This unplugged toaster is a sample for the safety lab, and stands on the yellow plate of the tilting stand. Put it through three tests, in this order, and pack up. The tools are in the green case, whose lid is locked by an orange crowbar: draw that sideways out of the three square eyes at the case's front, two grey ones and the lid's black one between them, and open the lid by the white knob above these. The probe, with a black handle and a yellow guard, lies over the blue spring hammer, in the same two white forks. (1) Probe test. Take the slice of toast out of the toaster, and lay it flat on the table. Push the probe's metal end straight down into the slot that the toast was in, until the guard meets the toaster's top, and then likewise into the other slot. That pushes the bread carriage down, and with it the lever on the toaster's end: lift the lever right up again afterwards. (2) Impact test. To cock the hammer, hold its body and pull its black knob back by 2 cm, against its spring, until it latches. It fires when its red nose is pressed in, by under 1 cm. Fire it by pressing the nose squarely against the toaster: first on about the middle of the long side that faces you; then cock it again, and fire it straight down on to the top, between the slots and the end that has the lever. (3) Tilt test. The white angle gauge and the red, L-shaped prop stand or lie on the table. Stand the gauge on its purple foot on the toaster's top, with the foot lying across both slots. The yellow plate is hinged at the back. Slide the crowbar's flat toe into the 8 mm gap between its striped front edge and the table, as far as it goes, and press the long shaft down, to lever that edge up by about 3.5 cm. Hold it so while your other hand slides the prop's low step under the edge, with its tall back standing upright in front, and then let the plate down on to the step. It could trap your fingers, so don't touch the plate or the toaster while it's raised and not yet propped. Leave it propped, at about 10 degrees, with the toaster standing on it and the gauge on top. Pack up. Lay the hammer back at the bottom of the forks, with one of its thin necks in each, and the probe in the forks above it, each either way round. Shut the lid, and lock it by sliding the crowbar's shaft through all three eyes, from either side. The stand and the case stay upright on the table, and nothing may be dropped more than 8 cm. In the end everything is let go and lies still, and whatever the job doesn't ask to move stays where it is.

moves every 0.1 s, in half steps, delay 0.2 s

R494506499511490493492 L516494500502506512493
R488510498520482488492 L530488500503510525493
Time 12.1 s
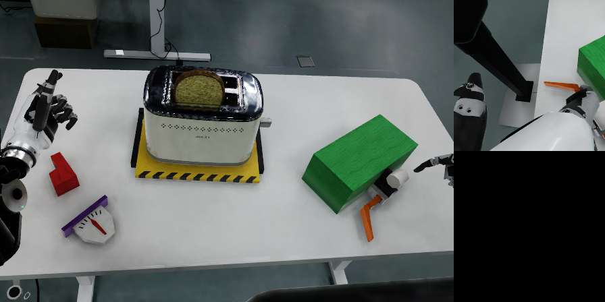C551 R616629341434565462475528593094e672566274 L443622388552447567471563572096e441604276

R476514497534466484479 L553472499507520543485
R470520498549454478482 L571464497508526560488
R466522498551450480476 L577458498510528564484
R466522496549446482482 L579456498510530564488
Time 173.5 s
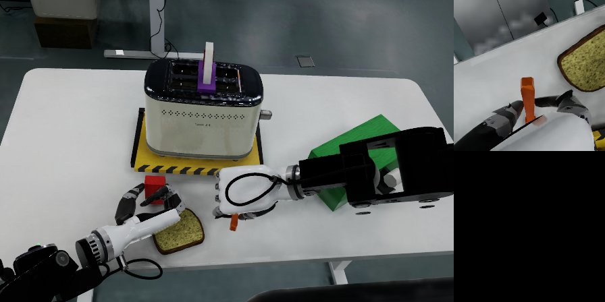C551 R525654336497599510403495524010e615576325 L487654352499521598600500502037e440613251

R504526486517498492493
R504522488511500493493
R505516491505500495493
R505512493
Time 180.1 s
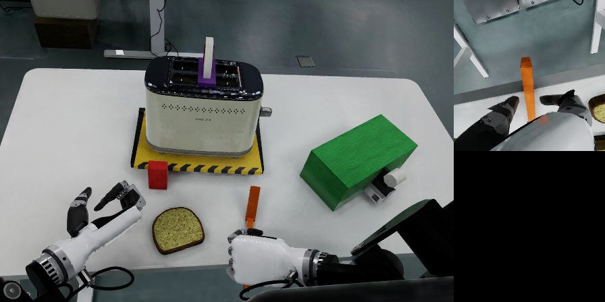C551 R534663320501591541401495514022e615589324 L468640342476519595597499524051e432592238

L506498501
L504498501
L504498501
L504498501
L504498501
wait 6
R500480500
R500460500
R501444504483504504500
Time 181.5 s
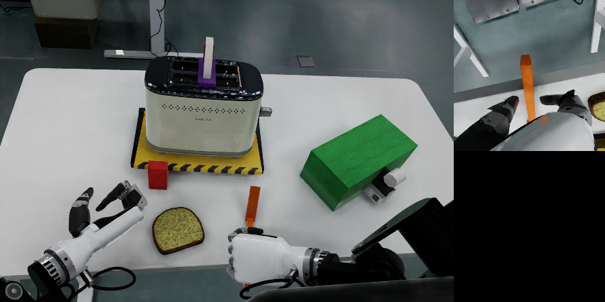C551 R534661319501591541401495514023e617587324 L469640342477519595597498524051e432592238

R501436508465508506500
R507450521449512508500
R511470524436516508500
R519478529435526506500
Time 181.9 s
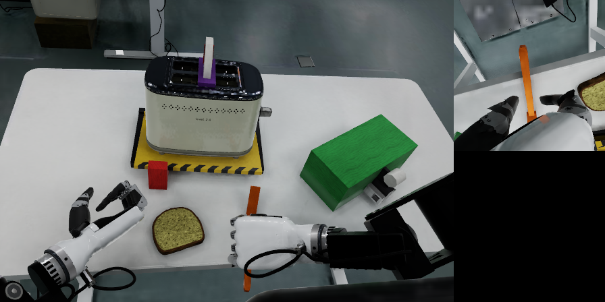C551 R533650318498599515402495518023e623581324 L469640342477519595597498524051e432592238

R521478523435530504500
R528478516439536500500
R532478514444544497500
R535482513450552496500e540520483
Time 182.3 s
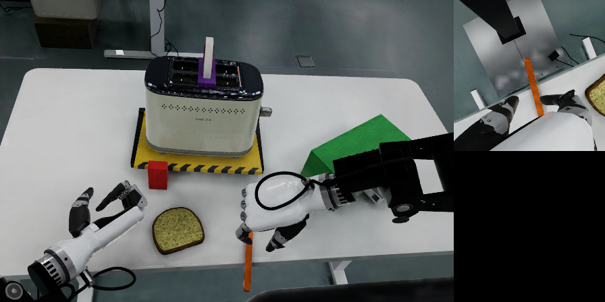C551 R537644321493594467408507539023e632579322 L469640342477519595597498524051e432592238

R534486516457560492500e543520479
R534496515463564493500
R532498520471566492500
R527504528474568495500
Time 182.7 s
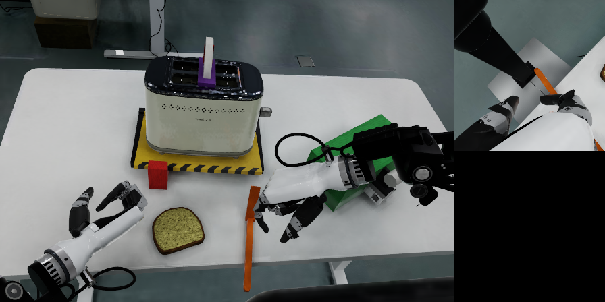C551 R542640324476579444432527568023e639582319 L469640342477519595597498524051e432592238

R522508533478568495500
R515518538476570495500
R508520545476568497500e478450515
R501526555474566495500e452422528
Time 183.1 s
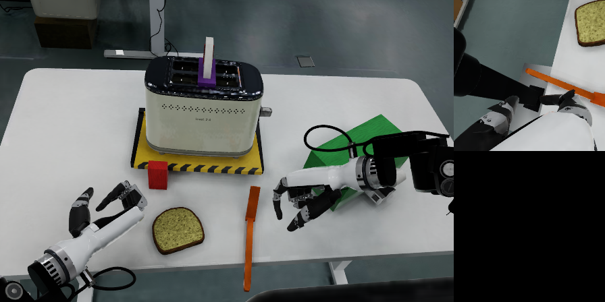C551 R547641332449570450476544587023e641581317 L469640342477519595597498524051e432592238

R488508579482566496500
R478520578477562491500
R474532575469558488500e396458527
R472522565477542491500
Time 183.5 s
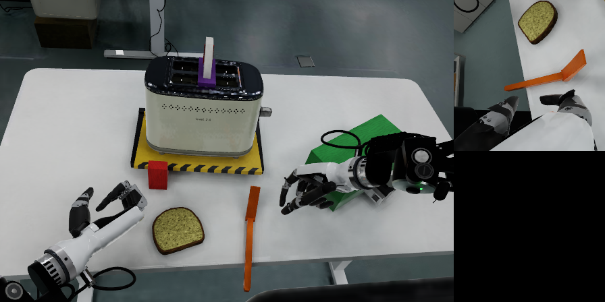C551 R548649344431563466522564574023e631572321 L469640342477519595597498524051e432592238

R472512549485526492500
R487512521491512495500e453486504
R489498509
hold
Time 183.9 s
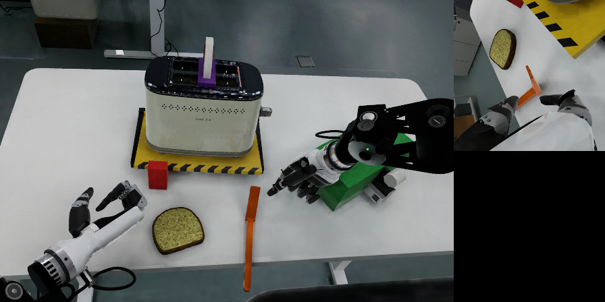C551 R544653354427563474541571557023e618567324 L469640342477519595597498524051e432592238

hold
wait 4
R496506499
R492512499
R482522496
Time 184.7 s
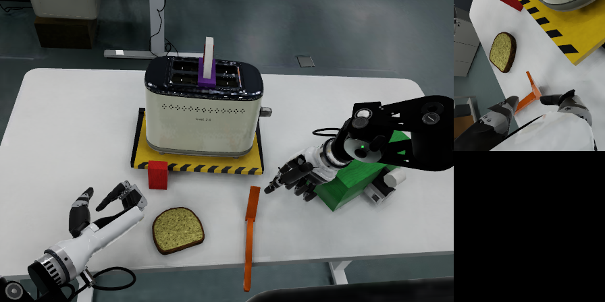C551 R543653354427563473541571558023e615567324 L469640342477519595597498524051e432592238

R474528495e456498500
R479526493e454490498
R476508499
R481506504502498498482
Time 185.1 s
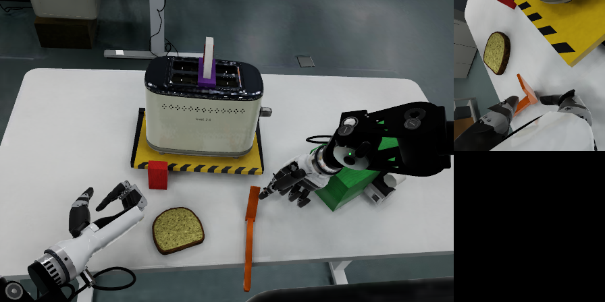C551 R540658353427563474541571557023e610567325 L469640342477519595597498524051e432592238

R481506506500500498482
R488506500500500500485e478494497
R496504498500500500494e486492498
hold
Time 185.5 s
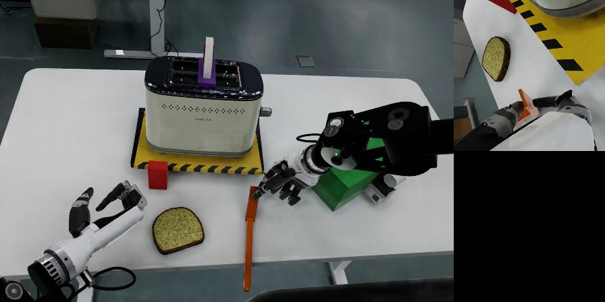C551 R536659354427563474541571557002e606567325 L469640342477519596597498524051e432592238

hold
hold
R500482500
R500464500
R498452504
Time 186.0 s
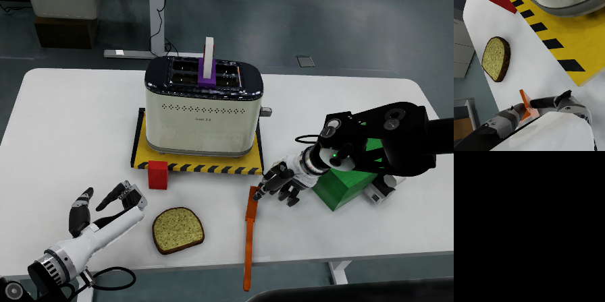C551 R537658353428564473542570558002e604565324 L469640342477519596597498524051e432592238

R499452504e496452487
R499470504e493464489
R495482505
R496496499
